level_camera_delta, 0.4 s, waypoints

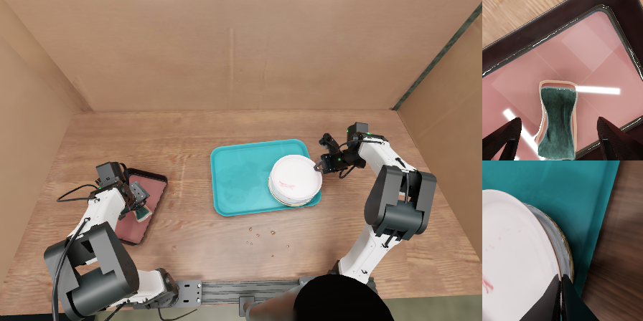R 293 767 407, -45 88 16, 86 38 34, 3. L -376 776 276, -26 93 26, 69 -1 73, 70. Camera 847, 1 87 50, 100 -1 0

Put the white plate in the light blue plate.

R496514500498498503514 L502546496496501497495
